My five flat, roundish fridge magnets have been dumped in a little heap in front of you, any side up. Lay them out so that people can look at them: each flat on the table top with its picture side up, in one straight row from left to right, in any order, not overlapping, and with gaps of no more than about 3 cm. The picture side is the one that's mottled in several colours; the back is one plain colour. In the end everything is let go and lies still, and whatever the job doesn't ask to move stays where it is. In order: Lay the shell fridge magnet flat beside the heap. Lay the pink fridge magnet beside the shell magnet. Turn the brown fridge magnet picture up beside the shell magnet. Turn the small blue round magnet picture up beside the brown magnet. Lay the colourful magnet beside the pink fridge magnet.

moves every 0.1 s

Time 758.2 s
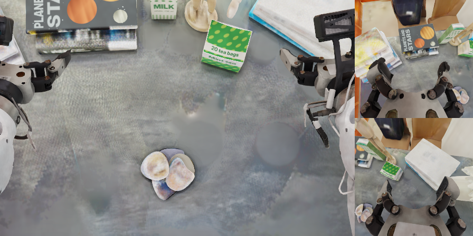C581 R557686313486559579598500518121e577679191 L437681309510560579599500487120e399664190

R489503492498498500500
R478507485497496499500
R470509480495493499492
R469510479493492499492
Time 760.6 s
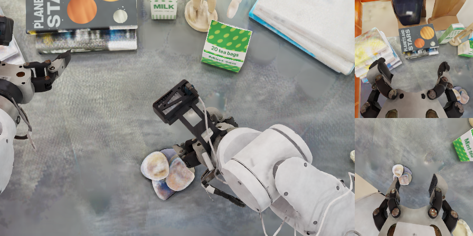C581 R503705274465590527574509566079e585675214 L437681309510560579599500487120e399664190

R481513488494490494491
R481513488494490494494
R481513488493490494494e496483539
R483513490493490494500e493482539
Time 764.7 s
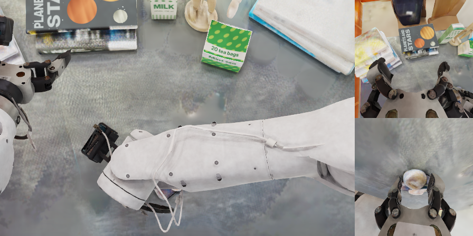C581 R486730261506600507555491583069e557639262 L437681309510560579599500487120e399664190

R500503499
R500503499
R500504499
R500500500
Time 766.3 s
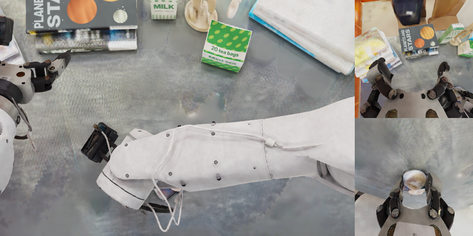C581 R486729261506600507554491583059e557638262 L437681309510560579599500487120e399664190

R500480503
R500472505e503477509
R500470509e503474510
R501472511
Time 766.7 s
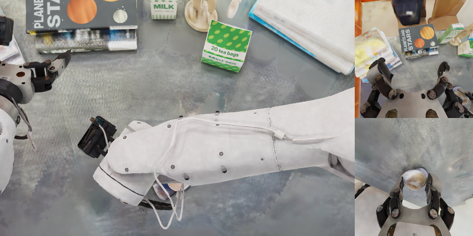C581 R487719263506600507555491583059e558631265 L437681309510560579599500487120e399664190

R501484506
R499493503
hold
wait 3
R499500513501500503490
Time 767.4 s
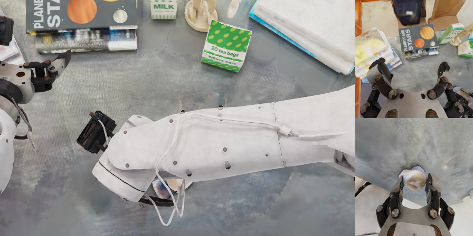C581 R487716265505600507554491584059e559629265 L437681309510560579599500487120e399664190

R499502526502500506490
R501505535503501510490
R501508536504501513490
R502506524502501509490
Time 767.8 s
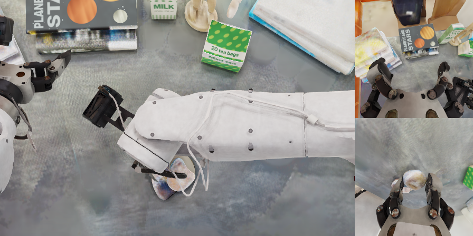C581 R487718278491599512555495583059e567631264 L437681309510560579599500487120e399664190

R502512521501501507490
R499518526502500509490
R503515519502501506490
R502516509
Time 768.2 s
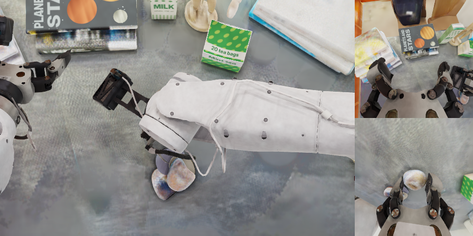C581 R487723286481597514555499583059e571635263 L437681309510560579599500487120e399664190

R499520506
R501520505
R501516501
R500508500500500500516
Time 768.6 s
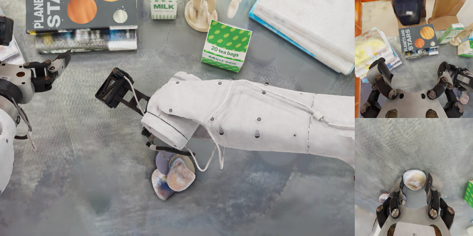C581 R486729287481597514556499583060e570637262 L437681309510560579599500487120e399664190

R500503499500500500516
R500500500500500500513
R500498500
R501487498
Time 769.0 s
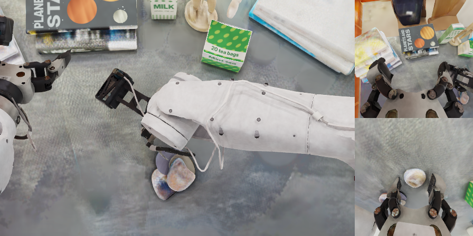C581 R487729287481597513555499583074e570637262 L437681309510560579599500487120e399664190

R501476497
R500471494
R501471489e511494501
R500483492e507499499
